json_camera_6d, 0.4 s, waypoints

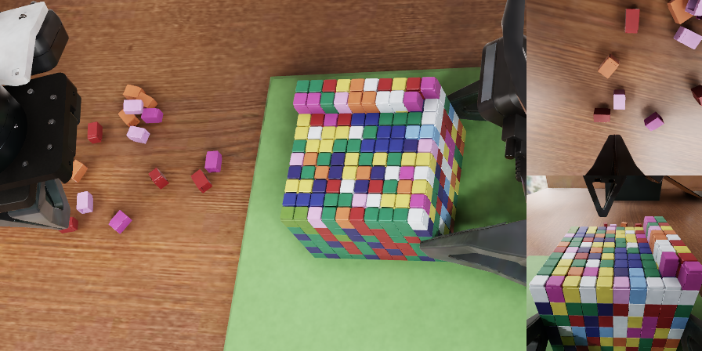R 105 1 757, -86 7 51, 16 -91 39, 81. L -125 21 840, 35 46 82, 94 -20 -29, 0. Camera 698, -37 -41 -83
{"right": {"position": [0.105, 0.001, 0.757], "rotation": [-0.487, -0.411, -0.771, 0.158, -0.909, 0.385], "gripper": 0.081}, "left": {"position": [-0.125, 0.021, 0.840], "rotation": [-0.025, -0.867, 0.498, 0.936, -0.195, -0.294], "gripper": 0.000}}

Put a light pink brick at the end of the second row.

{"right": {"position": [0.105, 0.001, 0.757], "rotation": [-0.486, -0.413, -0.770, 0.161, -0.909, 0.386], "gripper": 0.078}, "left": {"position": [-0.125, 0.002, 0.847], "rotation": [-0.044, -0.891, 0.452, 0.932, -0.199, -0.302], "gripper": 0.000}}
